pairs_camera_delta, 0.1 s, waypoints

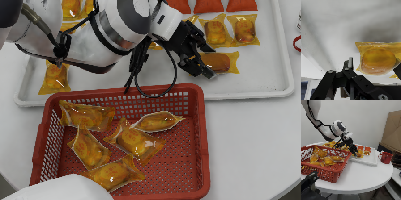R 145 -85 1127, 74 48 48, 9 -77 63, 69. Camera 855, -12 -64 -76

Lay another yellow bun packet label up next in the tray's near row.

position x=+4 y=-2 z=+12 rotation rx=-0.1 ry=-0.5 rz=-2.2 grip=-53
